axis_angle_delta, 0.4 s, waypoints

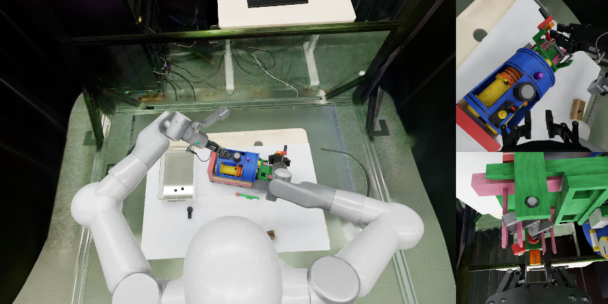R 499 -215 180, 68 -17 -71, 25 97 1, 24. L 490 0 261, -4 -63 -78, -73 -51 45, 21. Camera 30 4 1229, 43 -1 -90, -6 -100 -2

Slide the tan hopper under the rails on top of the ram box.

right position: -11.5 6.1 1.5; rotation: 0.02 0.87 0.50 23.3; gripper: 2.4
left rotation: -0.75 0.51 0.41 0.1; gripper: 2.0
